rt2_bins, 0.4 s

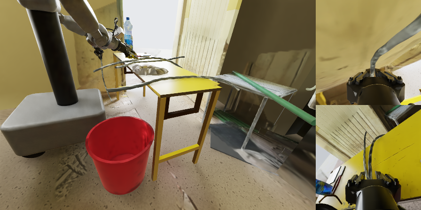R 467 -117 58, 80 44 -41, 8 -75 -65, 31. L 294 660 -101, 20 45 -87, 97 -21 11, 13. Camera 176 -1029 199, 42 78 -47, 90 -43 7

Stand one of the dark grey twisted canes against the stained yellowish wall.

0 128 128 128 128 128 128 168 128 128 121 128 128 128 255
